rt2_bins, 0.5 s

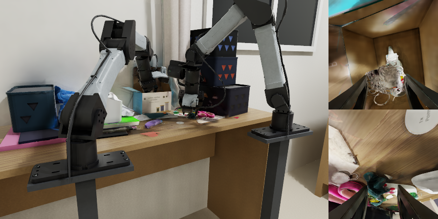R 305 -138 25, 25 -11 -96, 52 86 4, 48. L 491 -25 81, 33 -30 -90, -94 4 -35, 59. Camera -485 322 251, 89 -38 -23, -40 -92 0

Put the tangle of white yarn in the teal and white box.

0 128 127 127 127 128 128 129 127 127 128 128 128 128 146
